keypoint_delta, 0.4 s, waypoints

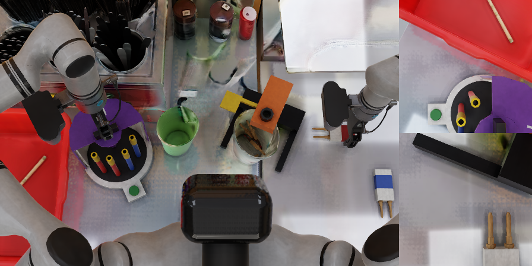R 357 1199 422, 0 100 1, 2 -1 100, 55. L -195 1011 363, 0 100 -1, -43 1 90, 29. Camera 1220, 0 95 33, 100 0 0

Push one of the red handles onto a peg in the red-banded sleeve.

R499506499501499503501499494 L499498502542501508461501496
